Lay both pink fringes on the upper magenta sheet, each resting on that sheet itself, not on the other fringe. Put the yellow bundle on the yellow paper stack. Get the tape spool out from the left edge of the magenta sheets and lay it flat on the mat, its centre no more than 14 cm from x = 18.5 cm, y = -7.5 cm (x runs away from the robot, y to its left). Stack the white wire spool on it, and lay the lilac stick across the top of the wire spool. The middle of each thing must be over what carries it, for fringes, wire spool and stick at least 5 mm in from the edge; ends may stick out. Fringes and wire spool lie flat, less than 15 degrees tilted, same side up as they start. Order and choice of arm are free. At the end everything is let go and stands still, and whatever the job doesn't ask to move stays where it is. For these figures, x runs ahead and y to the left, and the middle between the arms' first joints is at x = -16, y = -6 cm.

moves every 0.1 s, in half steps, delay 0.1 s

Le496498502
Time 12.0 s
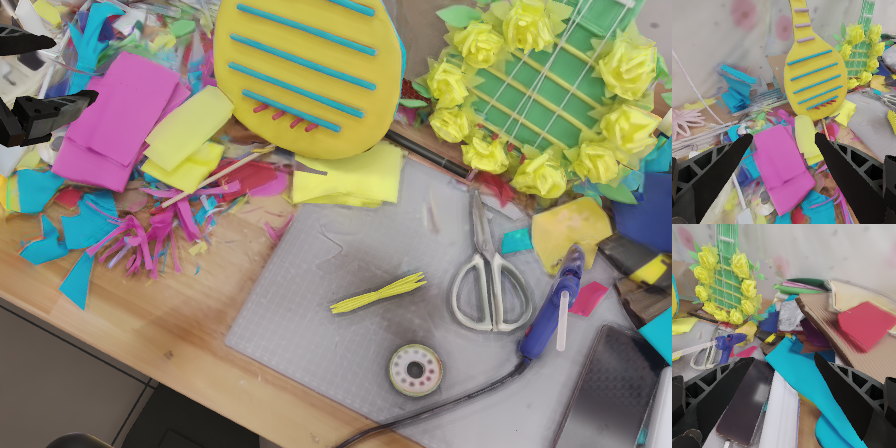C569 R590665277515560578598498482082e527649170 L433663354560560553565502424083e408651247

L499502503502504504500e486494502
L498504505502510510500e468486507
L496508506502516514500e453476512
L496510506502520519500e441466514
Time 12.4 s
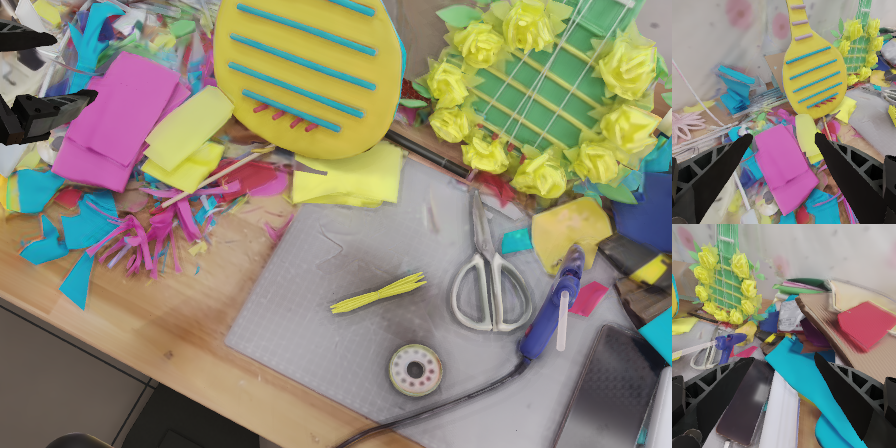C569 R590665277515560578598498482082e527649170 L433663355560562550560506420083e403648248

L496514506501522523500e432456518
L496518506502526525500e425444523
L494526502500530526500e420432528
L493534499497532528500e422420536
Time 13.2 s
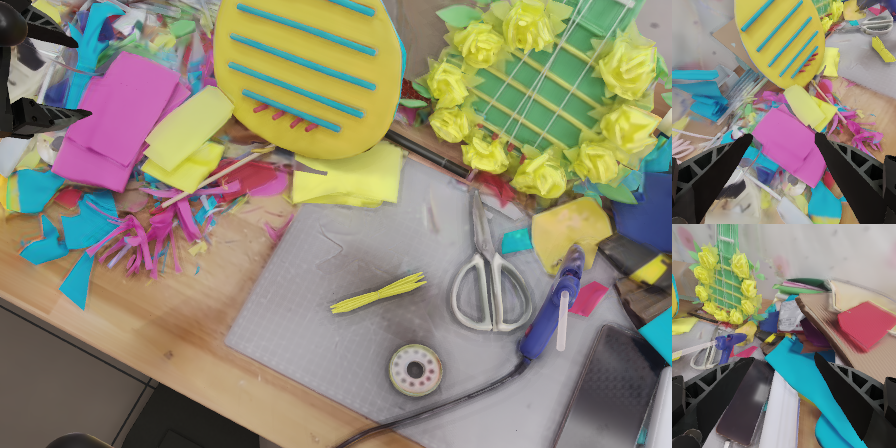C569 R590665277515560578598498482082e527649170 L432673355551582526519519404083e377619263

L474552485488532529500e471386569
L469552483487530530500e487386575
L464548487488526529500e503390577
L462542488488524527500e518396577
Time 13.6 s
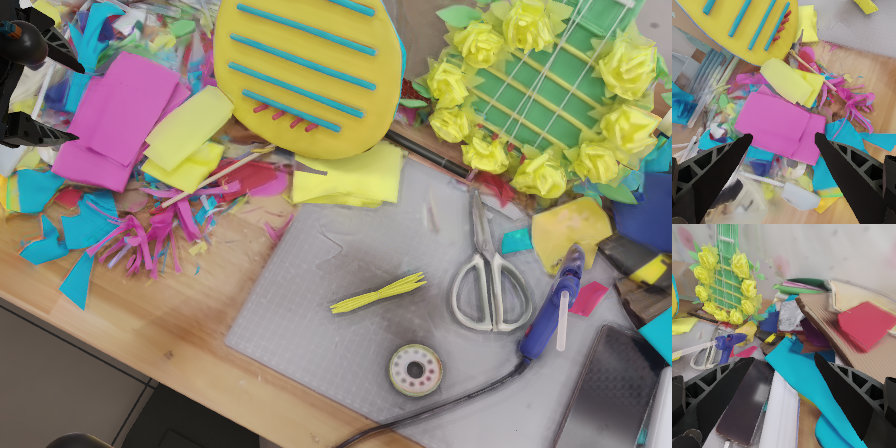C569 R590665277515560578598498482082e527649170 L428682353539591510495513401083e374598277

L459540491490520526500e531406578
L459532500491518525500e543416575
L461528501493518525500e551426574
L465524504495518524500e557436567
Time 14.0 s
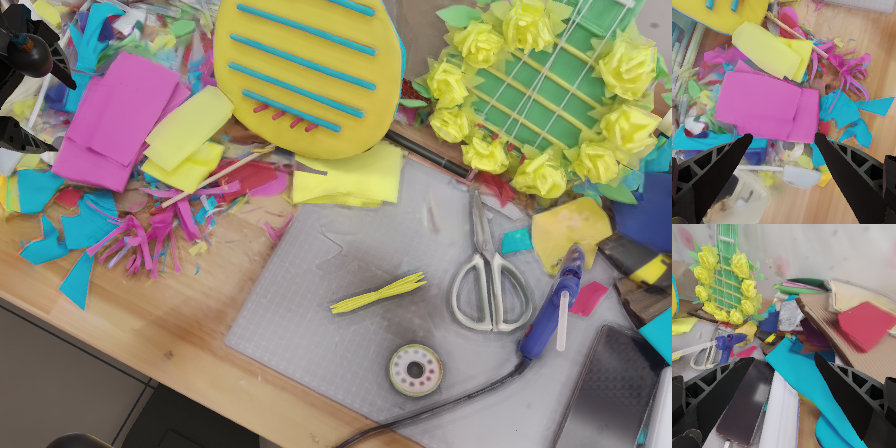C569 R590665277515560578598498482082e527649170 L421689353525597501481506402083e381581291

L471516508495514519500e558448558
L475512513496512517500e557460552
L480510513498512516500e553470543
L486506513499510513500e545478533
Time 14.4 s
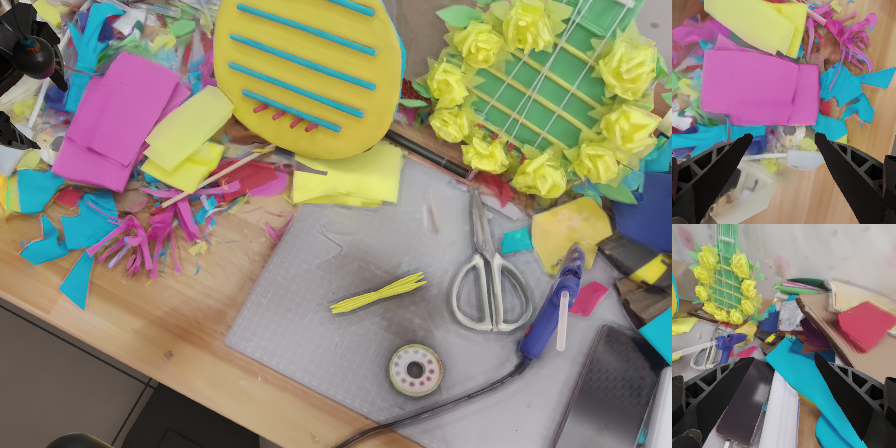C569 R590665277515560578598498482082e527649170 L417691355515599497473502404083e390572301

L491504510499506509500e534484523
L493504505e519492514
L496502502e509496505
hold
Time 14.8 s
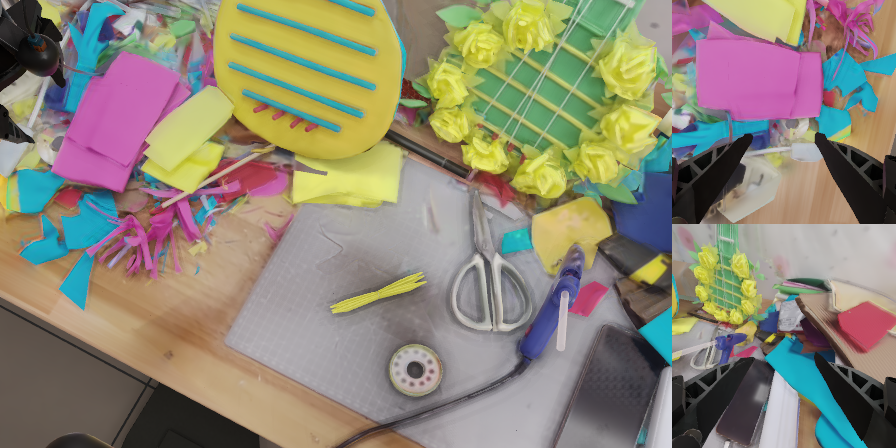C569 R590665277515560578598498482082e527649170 L416692356510599497469500405083e396569305

hold
hold
hold
L497502499499488494460
L492504497500474489460
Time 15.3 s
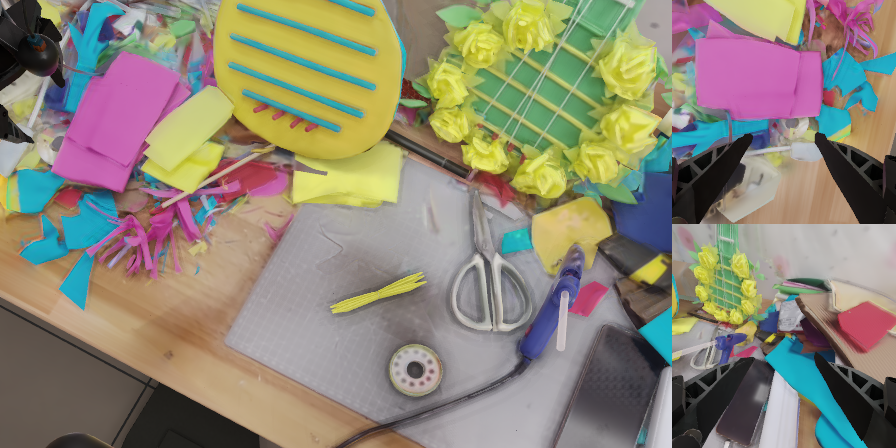C569 R590665277515560578598498482082e527649170 L416692356511599497471500404069e395570304

L488504497499466487460
L491504499501466487479
L491504499501468487491
L490504498500468485500
